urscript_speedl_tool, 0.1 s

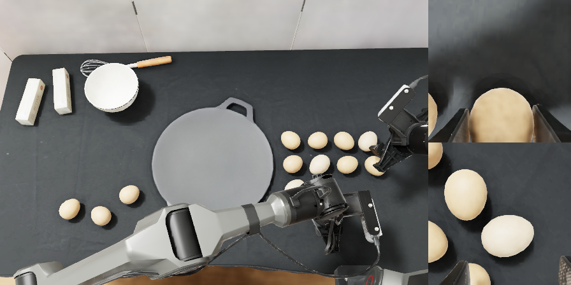R 367 776 327, -14 91 39, 69 -20 70, 56. L 235 839 163, 25 97 3, 11 1 -99, 41. Camera 866, -2 92 38, 100 2 0

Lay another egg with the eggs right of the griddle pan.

speedl(in_tool([0.000, 0.000, 0.000, 0.00, 0.00, 0.00]), a=5) # right
rq_move(110) # right
speedl(in_tool([0.001, 0.005, -0.012, -0.01, -0.04, 0.02]), a=5) # left
rq_move(161) # left
